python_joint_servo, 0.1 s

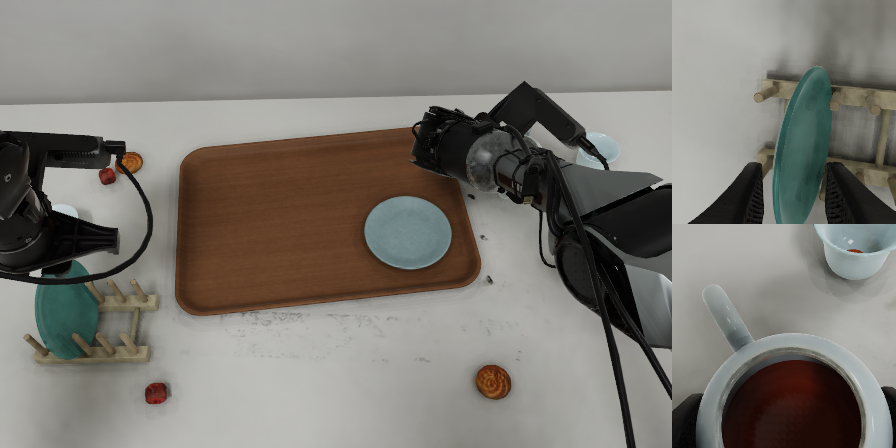R joints 24 140 -104 -56 60 113, 522 -241 52, 44 -57 -69, -83 -56 -6, 72. L joints -12 90 -61 18 57 -24, 318 299 153, 19 21 -96, 8 -98 -20, 27. Camera 11 -3 672, 56 1 -83, -1 -100 -2
right.servo_j([0.412, 2.448, -1.822, -0.978, 1.049, 1.976])
right.gripper.move(0.072)
left.servo_j([-0.201, 1.563, -1.059, 0.308, 1.002, -0.419])
left.gripper.move(0.027)

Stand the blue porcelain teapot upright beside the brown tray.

right.servo_j([0.411, 2.462, -1.826, -0.997, 1.057, 1.971])
right.gripper.move(0.061)
left.servo_j([-0.201, 1.564, -1.059, 0.308, 1.003, -0.420])
left.gripper.move(0.028)
